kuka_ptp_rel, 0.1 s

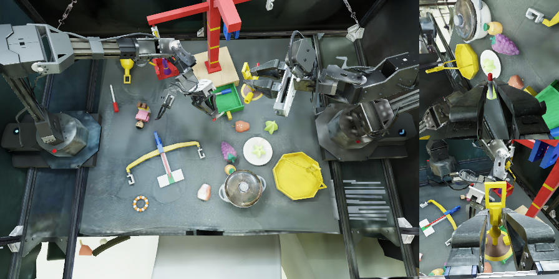R joints 9 -34 42 112 -33 -108, 47 -101 322, 35 87 -33, 93 -35 8, 15. L joints 23 19 10 -59 62 -172, 27 -21 151, -63 -47 -62, 43 46 -78, 5. Camera -257 -3 828, 29 0 -96, -2 -100 0

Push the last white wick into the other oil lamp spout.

R: PTP_REL {A1 -0.12, A2 0.01, A3 0.12, A4 -0.14, A5 0.13, A6 0.16}
R: GRIP(0.0)
L: PTP_REL {A1 -0.30, A2 -1.68, A3 2.51, A4 -3.16, A5 -0.94, A6 0.84}
L: GRIP(0.0)
